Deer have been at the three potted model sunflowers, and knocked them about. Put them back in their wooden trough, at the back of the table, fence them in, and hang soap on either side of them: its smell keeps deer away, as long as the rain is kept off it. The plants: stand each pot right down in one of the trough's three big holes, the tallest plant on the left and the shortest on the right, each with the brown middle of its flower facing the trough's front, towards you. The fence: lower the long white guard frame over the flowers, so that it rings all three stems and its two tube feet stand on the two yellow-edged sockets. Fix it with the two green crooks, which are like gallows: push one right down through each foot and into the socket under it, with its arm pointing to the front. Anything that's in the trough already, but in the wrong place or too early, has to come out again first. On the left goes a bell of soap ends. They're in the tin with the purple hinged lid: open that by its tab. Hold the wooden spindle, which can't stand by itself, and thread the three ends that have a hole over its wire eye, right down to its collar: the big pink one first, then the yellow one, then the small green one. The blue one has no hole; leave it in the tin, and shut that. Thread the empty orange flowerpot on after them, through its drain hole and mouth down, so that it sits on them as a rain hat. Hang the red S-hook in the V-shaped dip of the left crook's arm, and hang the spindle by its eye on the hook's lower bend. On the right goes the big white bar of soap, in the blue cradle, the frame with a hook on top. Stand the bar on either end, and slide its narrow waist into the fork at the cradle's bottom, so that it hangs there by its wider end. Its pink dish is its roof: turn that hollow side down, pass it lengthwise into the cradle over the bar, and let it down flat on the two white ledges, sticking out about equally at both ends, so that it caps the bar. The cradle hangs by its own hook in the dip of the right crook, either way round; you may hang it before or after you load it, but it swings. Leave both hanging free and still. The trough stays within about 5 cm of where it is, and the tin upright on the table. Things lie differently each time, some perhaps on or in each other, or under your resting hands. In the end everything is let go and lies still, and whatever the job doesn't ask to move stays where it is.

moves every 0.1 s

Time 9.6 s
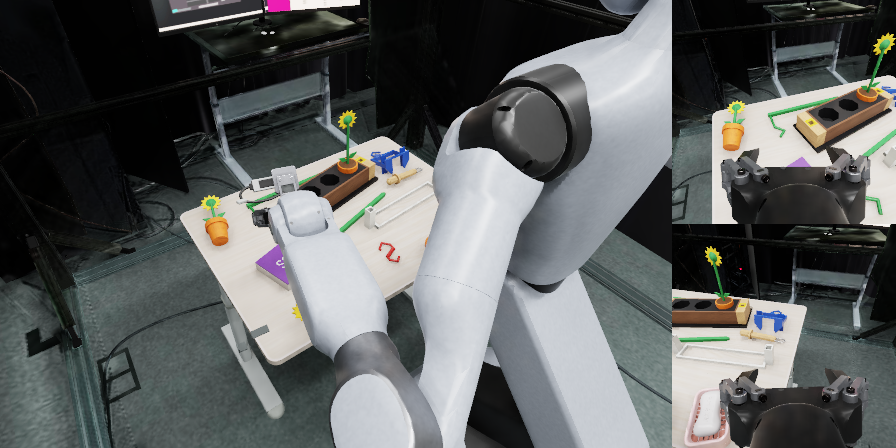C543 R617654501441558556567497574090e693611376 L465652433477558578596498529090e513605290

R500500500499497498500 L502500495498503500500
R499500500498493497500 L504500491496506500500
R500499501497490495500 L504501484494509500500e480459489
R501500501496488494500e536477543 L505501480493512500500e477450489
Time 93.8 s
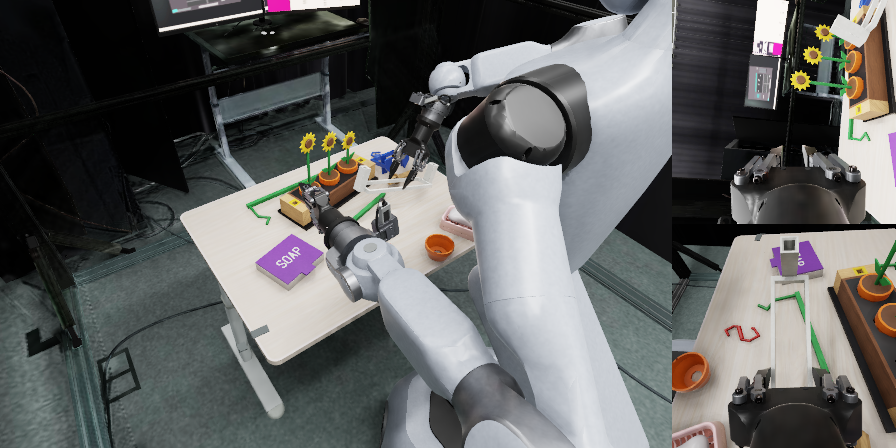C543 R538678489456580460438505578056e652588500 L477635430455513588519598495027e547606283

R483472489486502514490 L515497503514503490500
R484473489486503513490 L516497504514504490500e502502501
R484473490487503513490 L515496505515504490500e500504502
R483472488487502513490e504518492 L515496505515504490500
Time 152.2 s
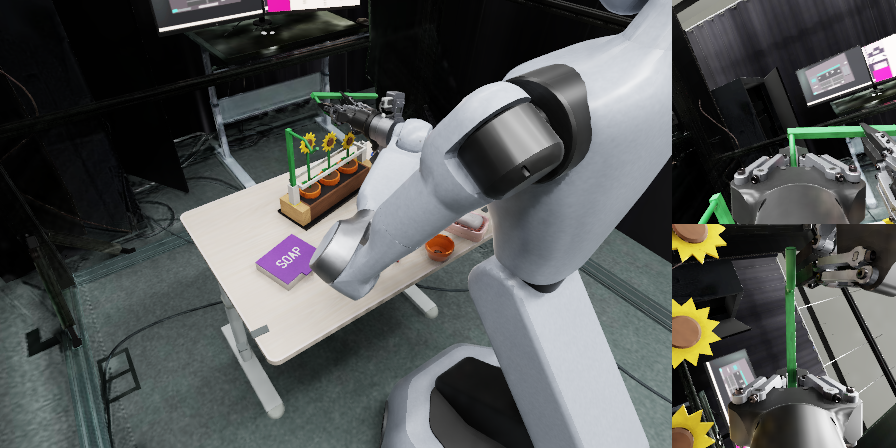C543 R497628532437450560554417488012e626625481 L484624508428503569566533568008e502638376

R501500501500500500489
R501500500500500500489
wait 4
L500500500499500501516
L500500500499500501516
L500500500500500500513
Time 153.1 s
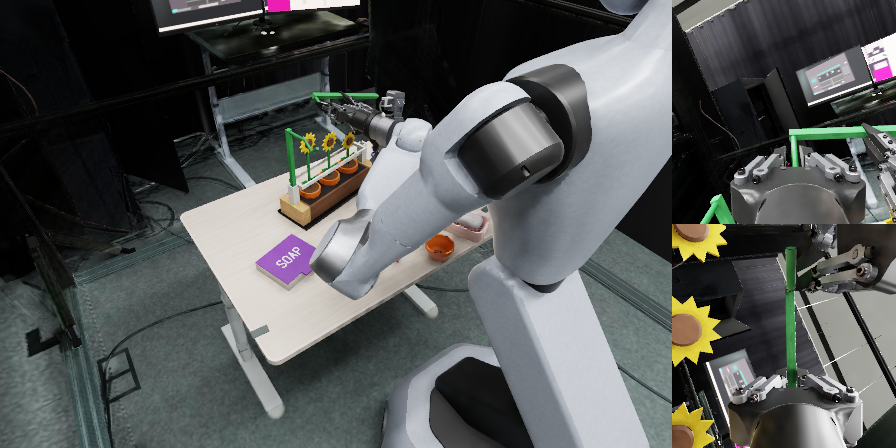C543 R498628532437450560554417488012e627625481 L484624508428503569566534567021e502638376

hold
hold
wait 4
L508501493
L515500486
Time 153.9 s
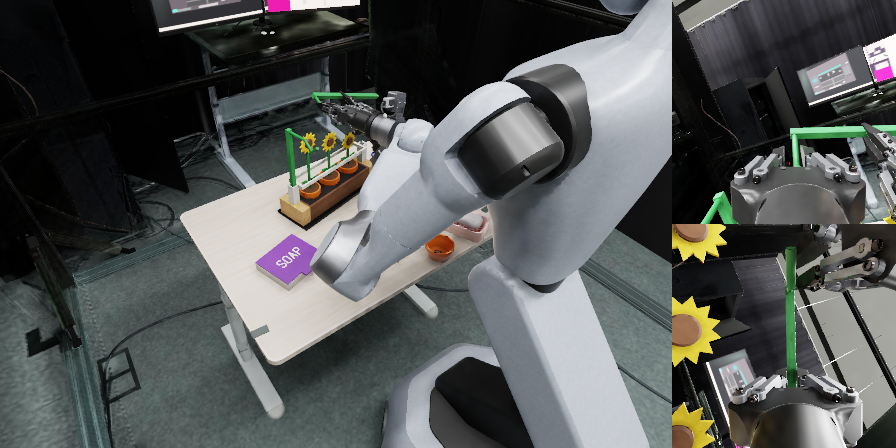C543 R498628532437450560554417488012e627625481 L485624506427503569565533568022e502638375

L520490483499502499500
L520480482499503499500
L515479485500503499500
L505483491496508497500
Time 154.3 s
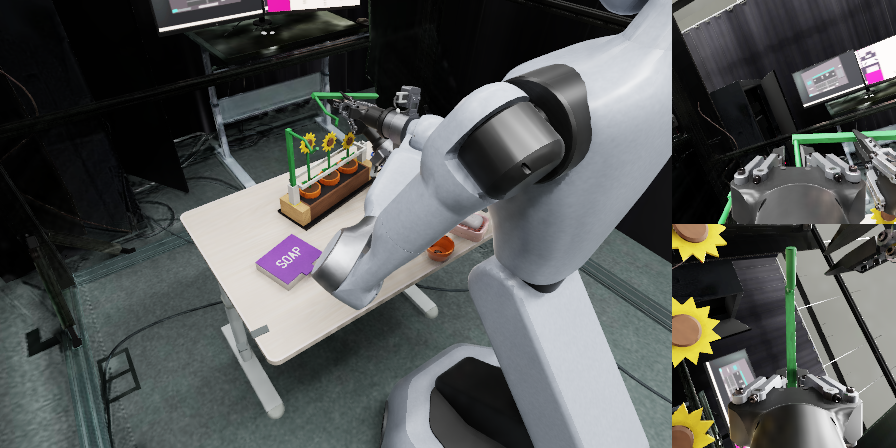C543 R498628532437450560554417488012e627625481 L492618500431507572570534563022e501637371

L497484493493513495500e467482479
R502499501496499502490 L490478492494515495500
R504499502492497504490 L490479493494516495500
R507499502488495506490 L488483487493515495500e445445468
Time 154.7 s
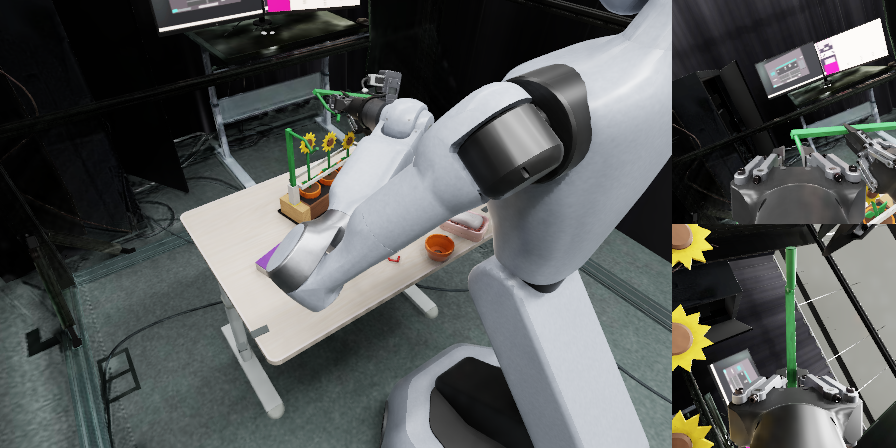C543 R499628533438452562558419496012e628625481 L490615497450523584585532541022e484624360

R509499503485494508490 L487487482494514495500e453442459
R508498502485493509490 L485493475494513495500
R508498502486493508490 L484500469494513494500
R506499502491496505490 L487499478496508496500
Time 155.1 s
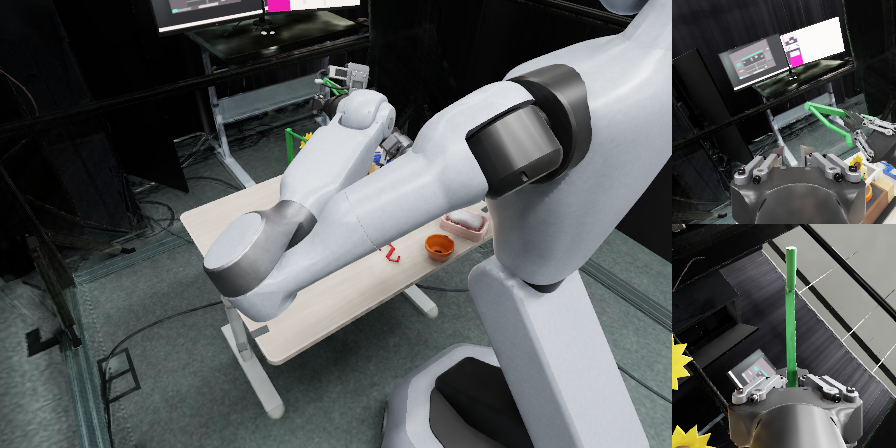C543 R501627534437458565566427517012e634626481 L486614488469533589594527522022e470603342

R505498501492497505490 L488505477496505497500e490453463
R505500501490495506490 L492511473496508495500e494444456
R507499502490495506490 L485513467495508496500
R507499502490496505490e514504495 L486516467495507495500
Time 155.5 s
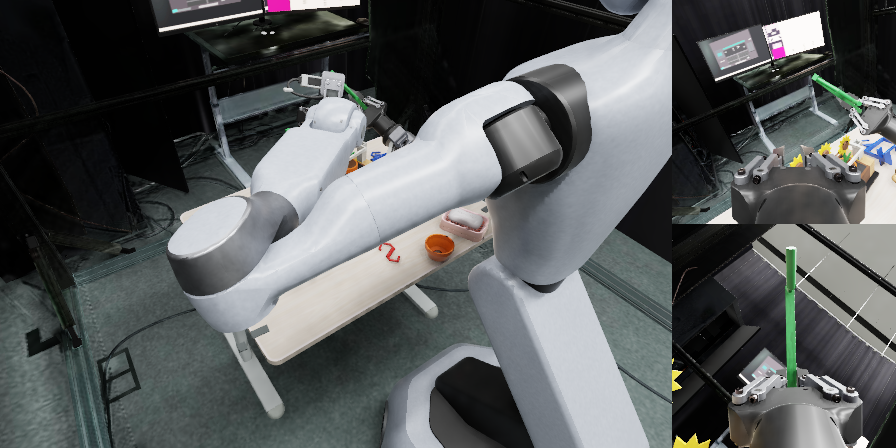C543 R504627535436462567571437531012e638626480 L481618476483541590597520509022e468581323

R506499501489495506490e513504494 L485516468495506496500
R507499502489496506490 L486517468495506496500
R505499502494498503490 L490512480497503497500
R503498500494497504490 L490515479497502497500
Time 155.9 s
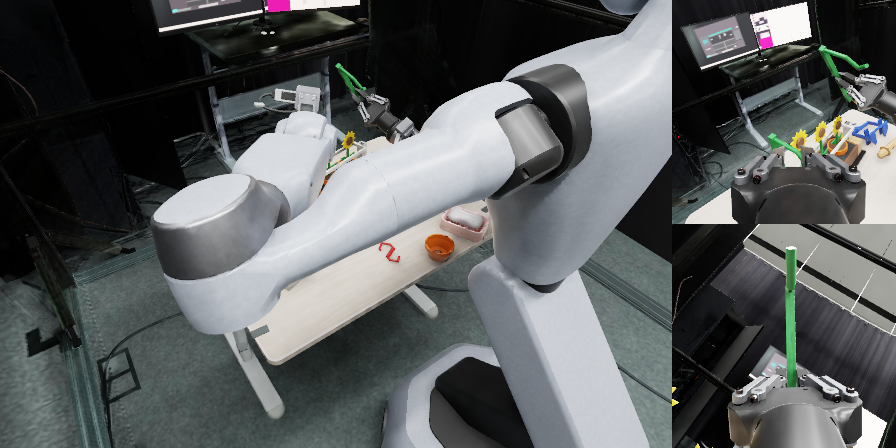C543 R506626535436466569573447542012e642627479 L477622466492545589599515501022e472565312

R505500501491496505490 L493518473497505496500
R507499502490495506490 L486522467496505497500
R504499501494497504490 L491516479497503498500
R504499501494498503490 L491517479497502498500
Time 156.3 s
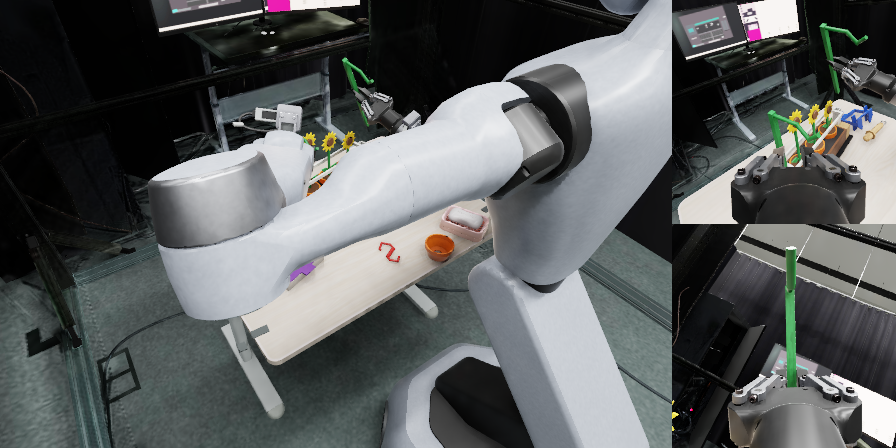C543 R507626536434470569574457552012e645626479 L474628457500548588599511494022e476554308

R504500501491496505490 L494519474498504497500
R506498502490495506490 L488525468497504497500
R505499502494497503490 L492517479497502498500
R505498501494497503490e509503495 L492517479498501499500
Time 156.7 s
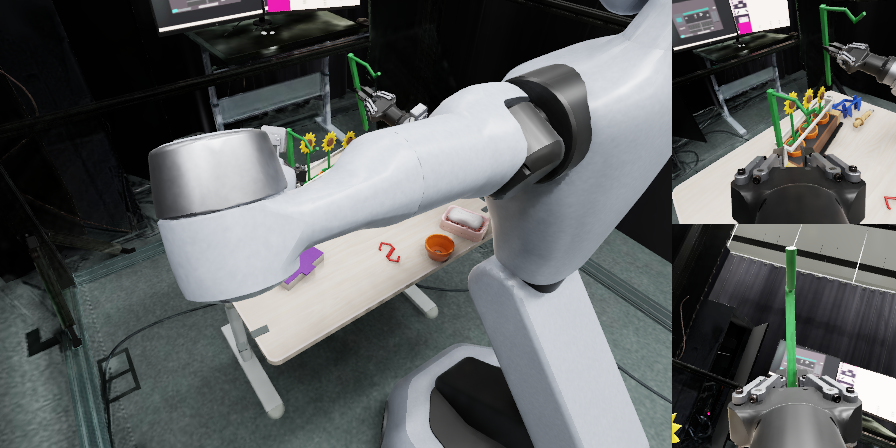C543 R509626537432474569573468560012e649626478 L472634448506549587599507488022e478548307

R505499501491496505490e510503494 L495520475499503498500
R508498502490496506490 L491528468497503497500
R504498501494497504490 L493518479498502498500
R504499501494498504490 L493517480498501499500
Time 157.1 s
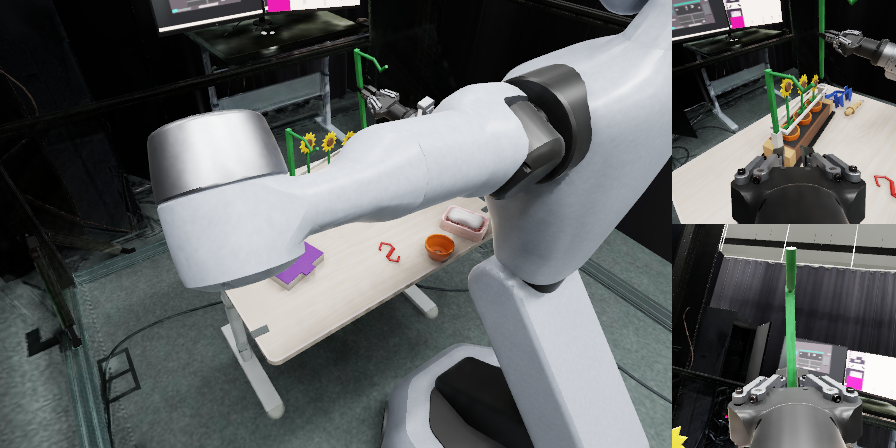C543 R511625537431478569572481567012e652626477 L470641439512550586599504484022e479545307

R504500501492497504490 L495517479499502499500
R505499501493497504490 L494520477498502498500
R505497501495497504490 L495516481498502498500
R503499500496498502490 L495512486e498496504
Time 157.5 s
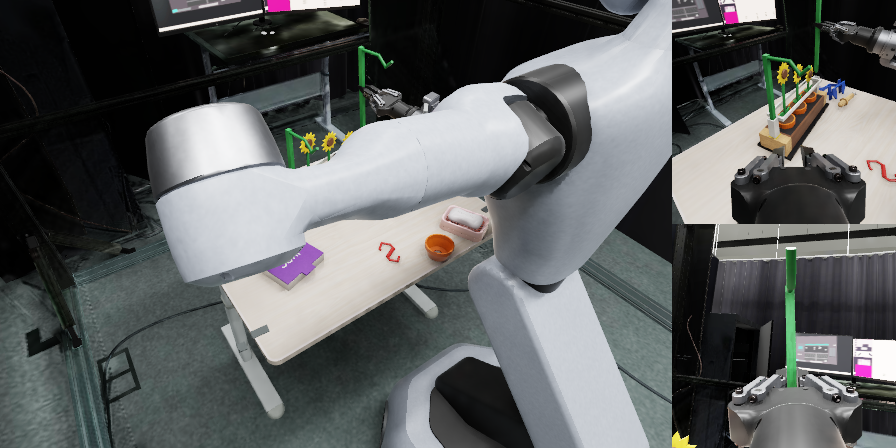C543 R512625538429481568570492571012e655625477 L468647431515551585598502481022e478544307

R503500501497499502490 L497510489e498497504
R502500500497498502490 L497508490499501499500
R502501501498499501490 L498507491
R503499501498499501490 L497507492
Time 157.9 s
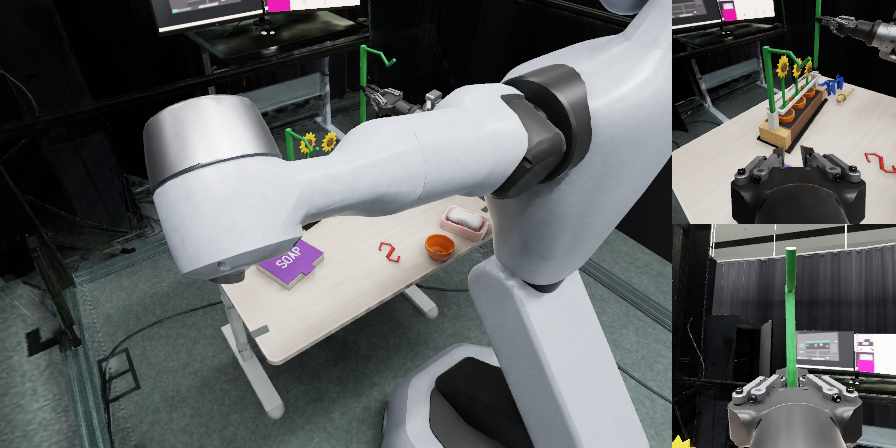C543 R513625538428482567569496572012e656625477 L467649428516551584598501481022e478544308

L500506493
R502499500499499501490 L500506493500501499500
R502499500498499502490 L500506493
R502500501 L498507493499501500500
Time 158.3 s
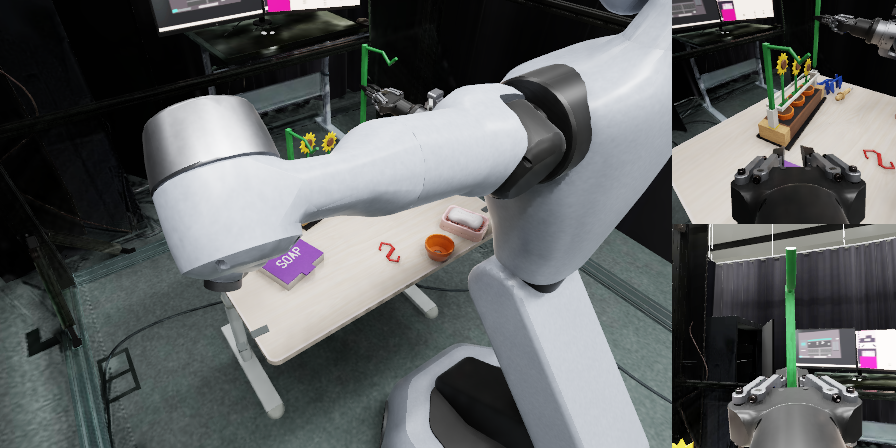C543 R513625538428482567568499573012e657625477 L466651426517551584598500480022e478544308

L500505496
L500503498
L501502499
L501502499
L501502499
L501502499
L501502499
L501501499
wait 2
R500507500499500500490
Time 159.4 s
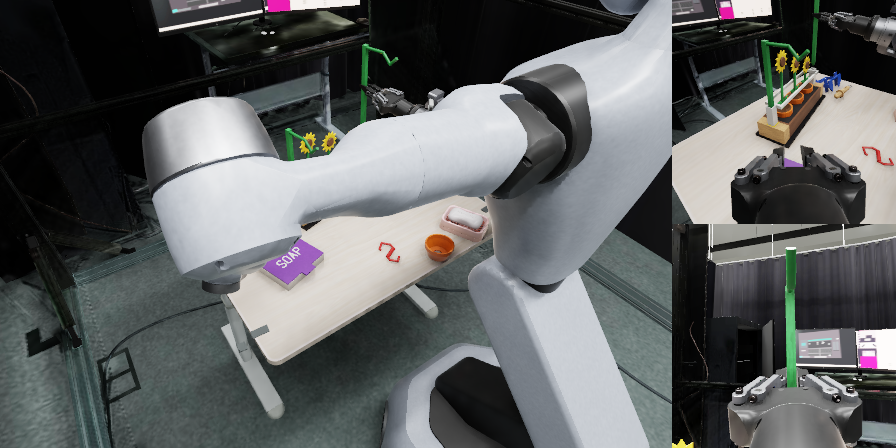C543 R514625538428482567568500573012e657625476 L466652425518551584598500479022e478544308

R499515500
R499521500
R498522499
R499522500
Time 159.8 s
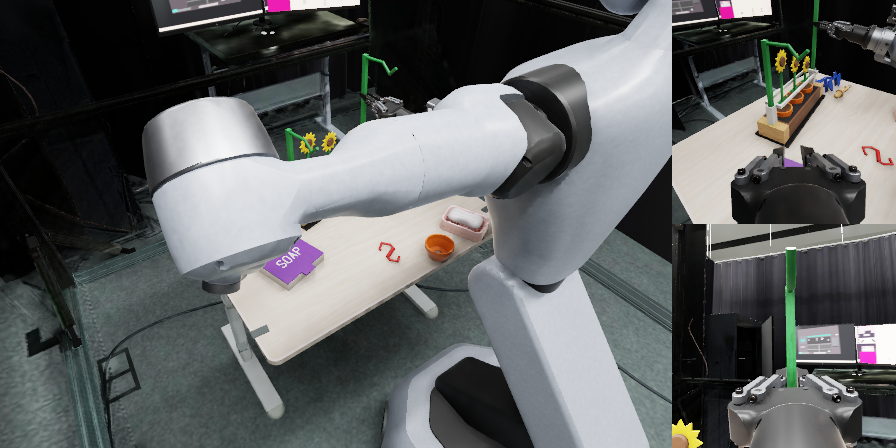C543 R514633539428482567568501573012e656627475 L466652425518551584598500479022e478544308

R498521499
R498521500
R498521500e494510490
R498521500e495511489
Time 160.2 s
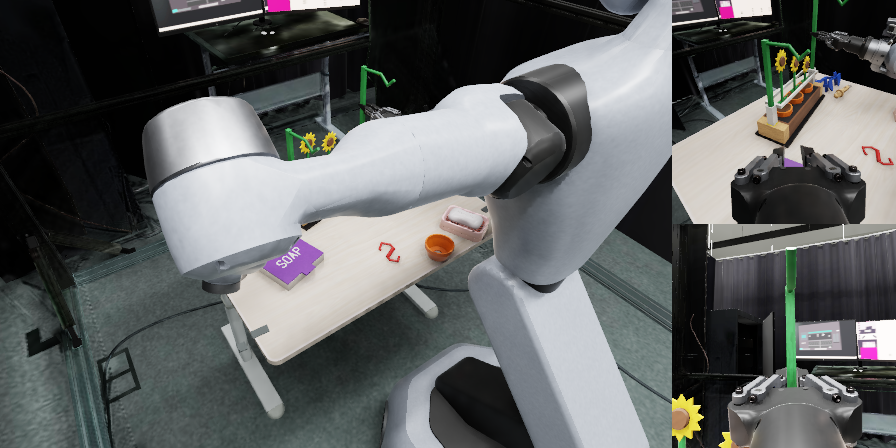C543 R513641539428482567568500574012e654630472 L466652425518551584598500479022e478544308

R499521501
R500520500
R500520500
R499513499
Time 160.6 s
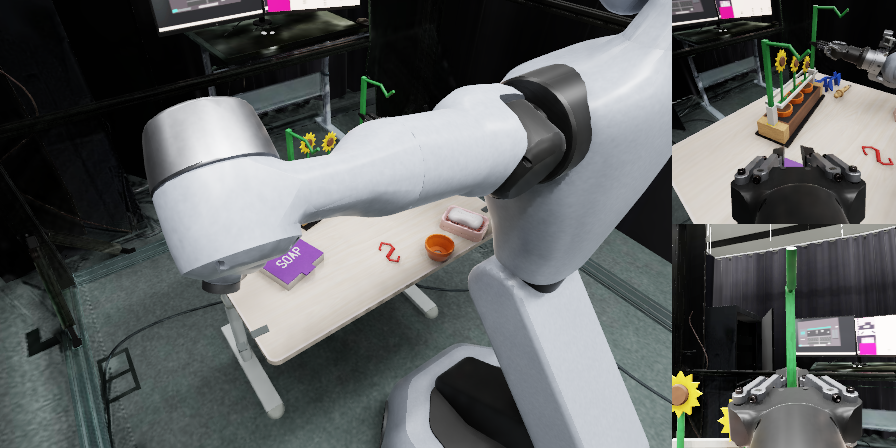C543 R513647539428482567568501573012e652632470 L466652425518551584598500479022e478544308

R499512499
R499513499e496508490
R499515499e496509489
R500508500
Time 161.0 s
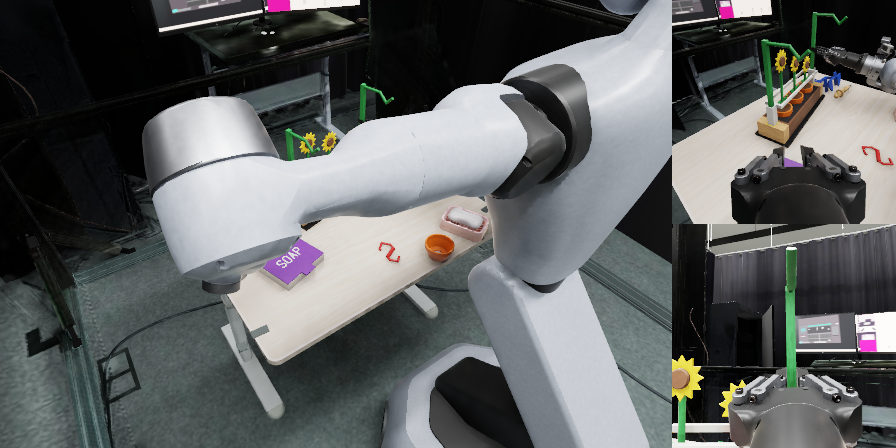C543 R513653539428483567568500573012e650635467 L466652425518551584598500479022e478544308

R500505500
R499506499
R499507499
R499507499
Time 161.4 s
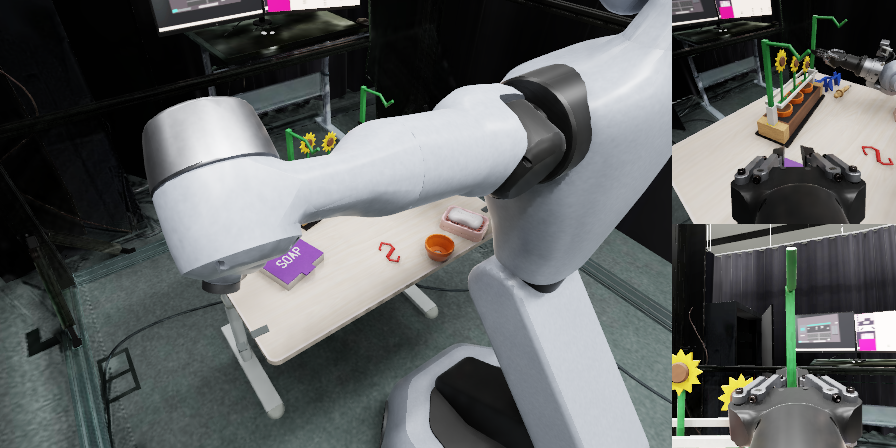C543 R513655539428482567568501573012e649636466 L466652425518551584598500479022e478544308

R499507499e497507491
R499508499e497508489
R500506500
hold
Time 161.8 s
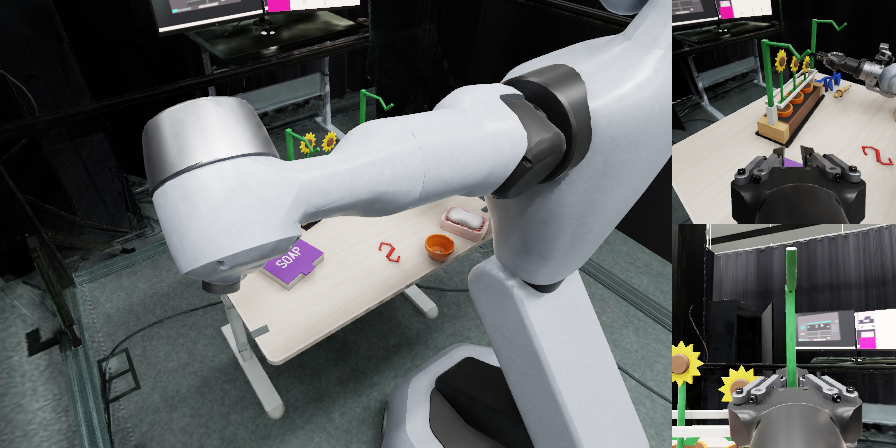C543 R513657539428483567568500573012e648637464 L466652425518551584598500479022e478544308

hold
hold
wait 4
R500499500500499501516
R500499500500499501516
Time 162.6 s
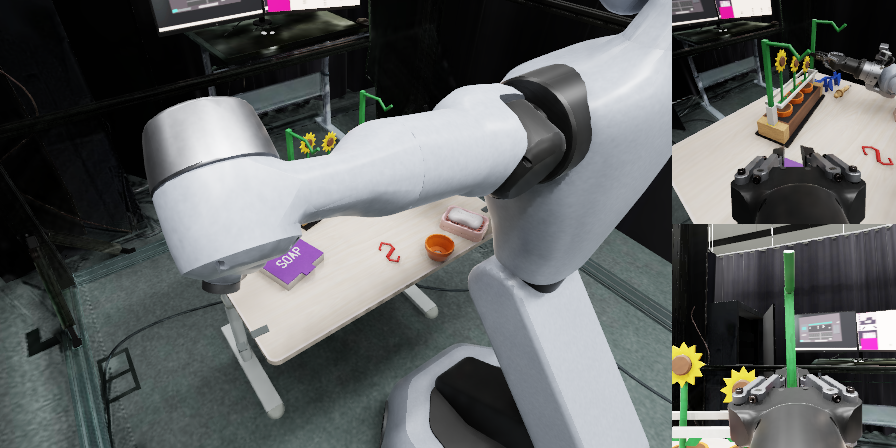C543 R513657539427482566567501574018e648637464 L466652425518551584598500479022e478544308

R501500501500500500513
hold
hold
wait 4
R507501493
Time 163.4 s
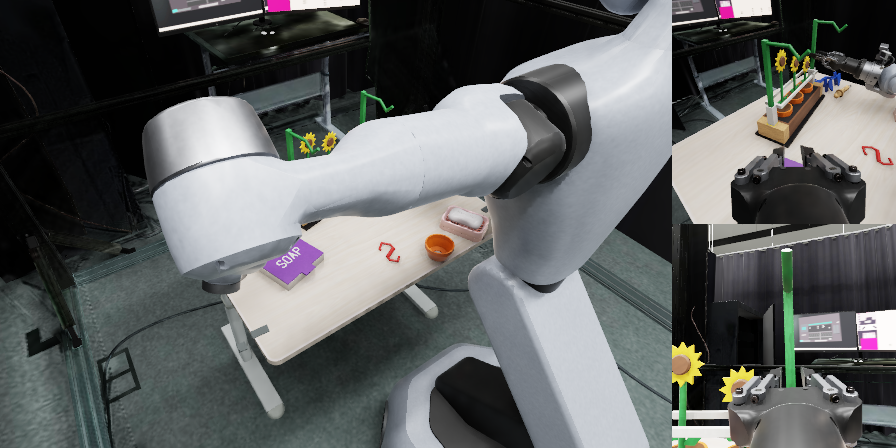C543 R513657539428482567568501574026e650637464 L466652425518551584598500479022e478544308

R515503486
R520498478500498498500
R520489473500496497500
R514486478500497498500e527496490
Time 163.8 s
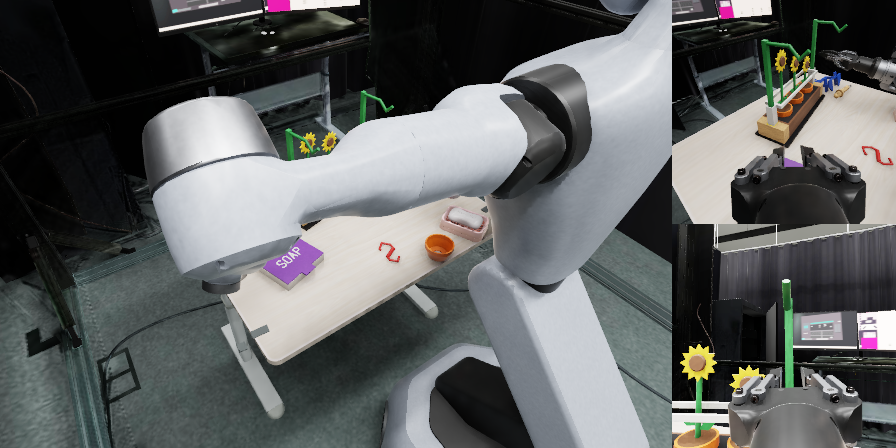C543 R521655531425484565566498575026e660634463 L466652425518551584598500479022e478544308

R507497476501492494500e524494493
R505506473501487490500
R507509476502487488500
R503509473502486488500
